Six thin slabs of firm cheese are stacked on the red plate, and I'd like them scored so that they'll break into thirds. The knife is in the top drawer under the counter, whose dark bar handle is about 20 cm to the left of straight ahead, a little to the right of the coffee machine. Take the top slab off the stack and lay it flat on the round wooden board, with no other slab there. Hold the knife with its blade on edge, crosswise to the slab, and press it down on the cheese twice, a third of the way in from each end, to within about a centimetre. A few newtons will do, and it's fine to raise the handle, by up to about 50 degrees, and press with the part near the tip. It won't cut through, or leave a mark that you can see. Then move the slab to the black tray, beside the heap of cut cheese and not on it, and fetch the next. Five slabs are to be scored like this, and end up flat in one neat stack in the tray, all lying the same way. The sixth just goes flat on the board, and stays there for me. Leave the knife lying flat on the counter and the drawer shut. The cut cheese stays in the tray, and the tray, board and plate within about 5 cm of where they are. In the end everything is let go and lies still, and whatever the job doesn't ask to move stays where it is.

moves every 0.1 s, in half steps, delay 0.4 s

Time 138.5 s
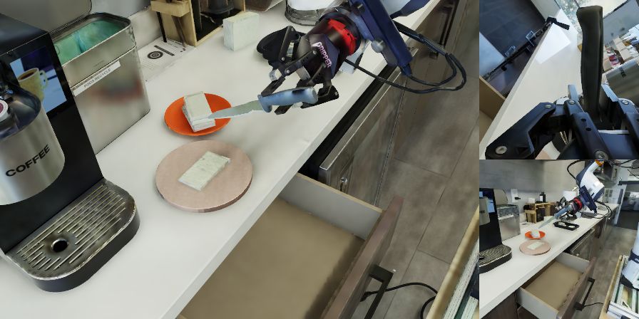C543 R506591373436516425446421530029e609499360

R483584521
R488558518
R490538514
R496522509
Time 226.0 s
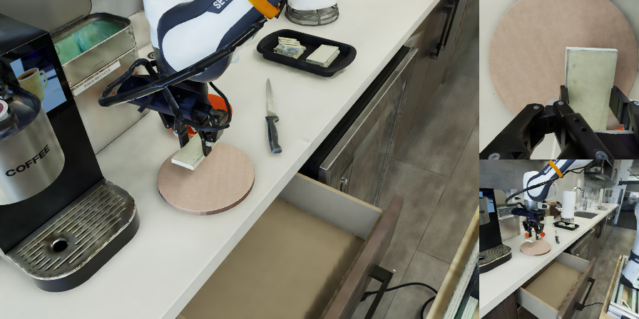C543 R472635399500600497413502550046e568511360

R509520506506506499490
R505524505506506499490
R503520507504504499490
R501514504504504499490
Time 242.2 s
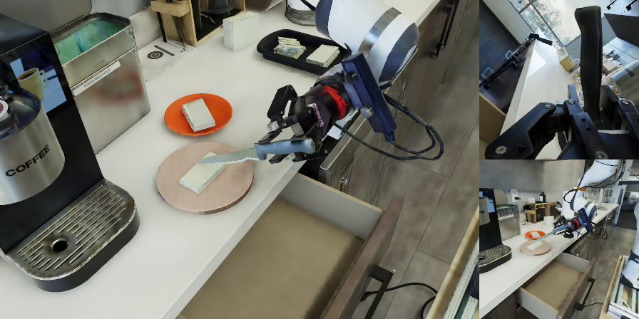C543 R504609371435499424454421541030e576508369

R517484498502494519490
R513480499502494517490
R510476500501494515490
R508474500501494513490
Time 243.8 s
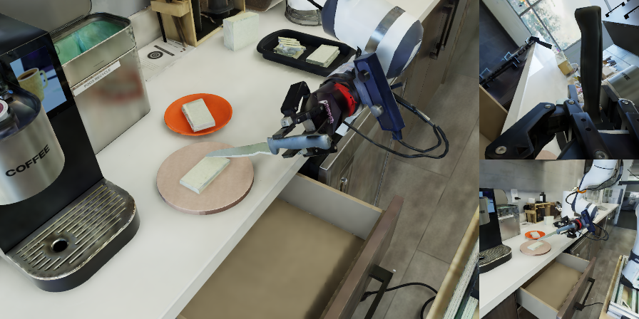C543 R509610374436496423458418539030e573510372

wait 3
R502502499
R503508497
R505514495
R505518495
R506522493
R506526493
R506530493
R506532493
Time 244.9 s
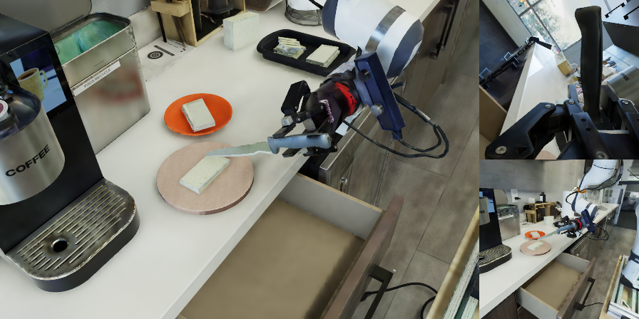C543 R510610374436496423458418539030e573510372

R506532493
R506532493
R505530495
R505530495
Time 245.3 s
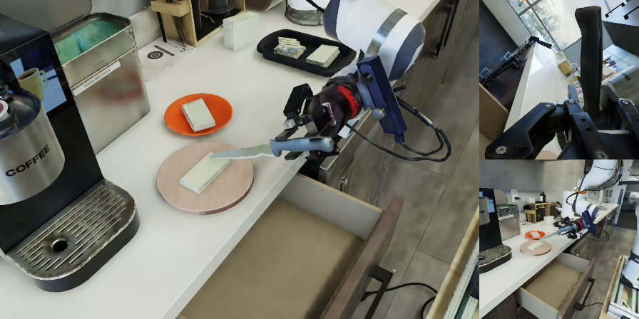C543 R510611373436496423458418539030e572511372

R503526497
R500520498
R500518498
R499518498
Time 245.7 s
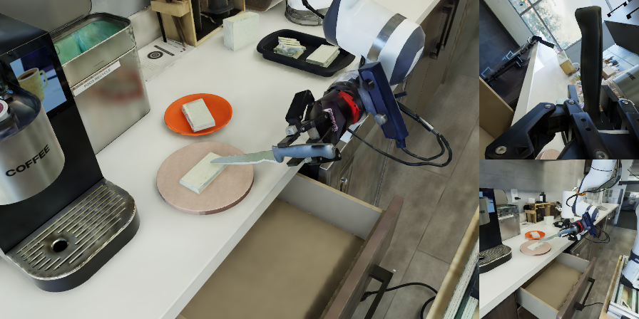C543 R511614372436496423458418539030e571512373

R499518498
R499518498
R498516500
R498516500
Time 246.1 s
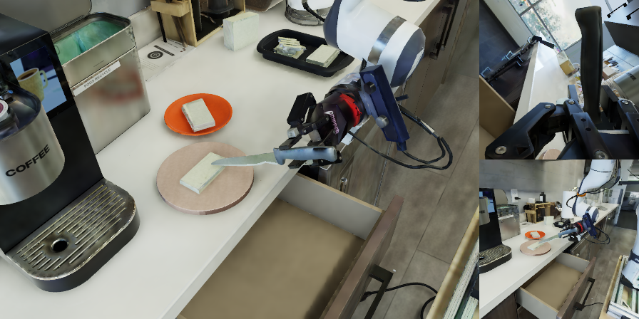C543 R512615372436496423458418539030e570513373

R496514499
R496514499
R496512499
R496512501
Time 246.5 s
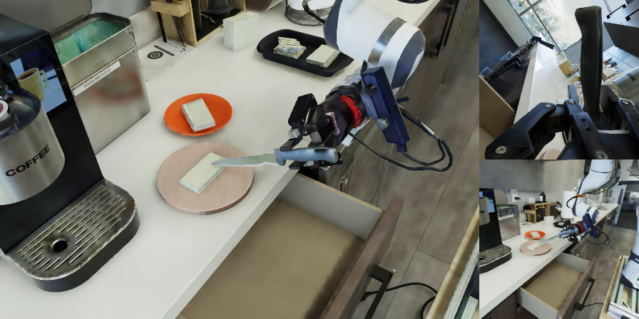C543 R512615372436495423459417539030e569513373

R496512501
R496510501
R498510501
R497510503
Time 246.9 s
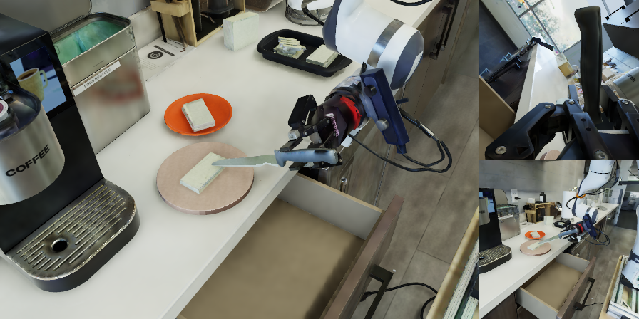C543 R512615372436495423459418539030e568514374

R497510503
R497510503
R497510503
R497510503
R497510503
R490488508
R483466512
R475432519
R470402524
R487368528510504492490
R510338529517506490490
R519354548532508477490
R520374562543512467490
R515406575549514460490
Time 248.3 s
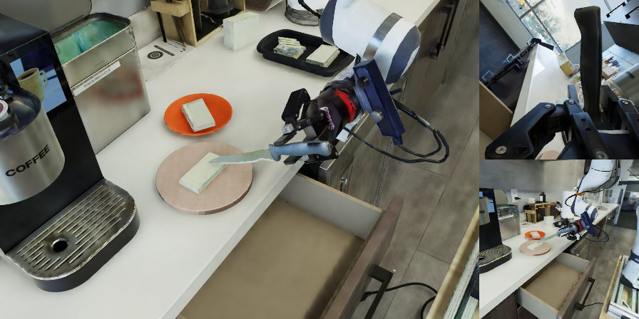C543 R509612373437497423455420540030e573511372

R510434580553514457490
R507466584556512454490
R501488591557512450490
R498512596558510446490
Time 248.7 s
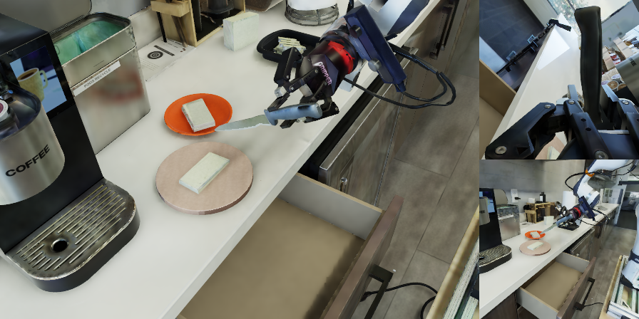C543 R508600383437521425441424528030e599501366

R495526600558510446490
R494542603559510444490
R493554607560510444490
R495570616561510443490
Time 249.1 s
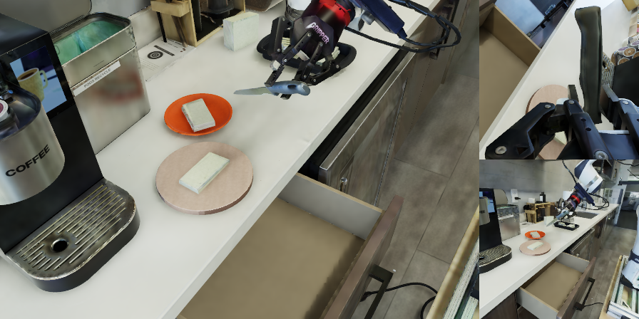C543 R508599395444556439423437513030e616499361

R496578620559510442490
R501590628559510444490
R503598634559508444490
R502596613545506457490
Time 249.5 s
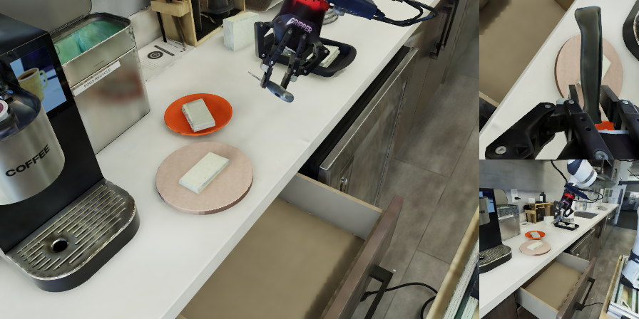C543 R507607407464585461408462502030e610499359

R499592590534504471490
R497576563522502487490
R499562547514500495490
R498538536510498500490
